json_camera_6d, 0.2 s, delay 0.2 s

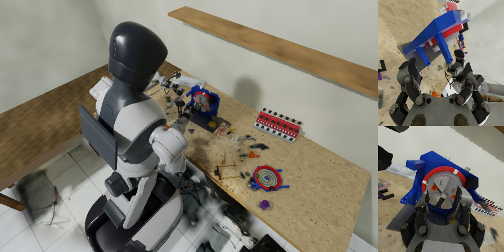R 41 -167 1391, 49 -79 37, 72 12 -69, 63. L -43 -260 1431, 89 44 14, 15 2 -99, 102. Camera 1164, 0 -63 -77
{"right": {"position": [0.041, -0.167, 1.391], "rotation": [-0.494, -0.605, -0.624, 0.716, 0.124, -0.687], "gripper": 0.063}, "left": {"position": [-0.043, -0.260, 1.431], "rotation": [0.438, -0.898, 0.047, 0.149, 0.020, -0.989], "gripper": 0.102}}

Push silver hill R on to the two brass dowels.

{"right": {"position": [0.041, -0.174, 1.384], "rotation": [-0.448, -0.593, -0.670, 0.745, 0.167, -0.646], "gripper": 0.063}, "left": {"position": [-0.043, -0.260, 1.431], "rotation": [0.438, -0.898, 0.047, 0.149, 0.021, -0.989], "gripper": 0.102}}
